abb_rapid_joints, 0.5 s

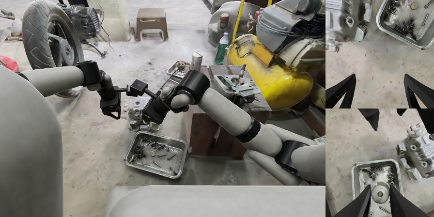R joints -20 15 -48 -125 11 78 -20, 438 124 284, 24 56 -79, 92 -39 0, 23. L joints -53 56 -62 -95 4 33 -58, 509 252 229, 4 -13 -99, -98 -18 -1, 63. Torso joints 0. Base. Camera 66 61 723, 68 1 -73, 1 -100 -1
T_ROB_R: MoveAbsJ [-20.3,14.8,-48.1,-124.7,10.6,78.5,-19.6], vmax, fine, tool0;
T_ROB_R: g_MoveTo 23.4;
T_ROB_L: MoveAbsJ [-52.8,55.6,-62.2,-94.9,4.0,33.1,-58.3], vmax, fine, tool0;
T_ROB_L: g_MoveTo 63.1;
Set_torso [0.0];
Set_base [0.0,0.0,0.0];

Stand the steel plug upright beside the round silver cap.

T_ROB_R: MoveAbsJ [-29.0,19.7,-43.8,-129.6,21.2,81.3,-20.8], vmax, fine, tool0;
T_ROB_R: g_MoveTo 12.1;
T_ROB_L: MoveAbsJ [-52.5,56.1,-64.9,-96.6,1.3,31.2,-57.8], vmax, fine, tool0;
T_ROB_L: g_MoveTo 64.2;
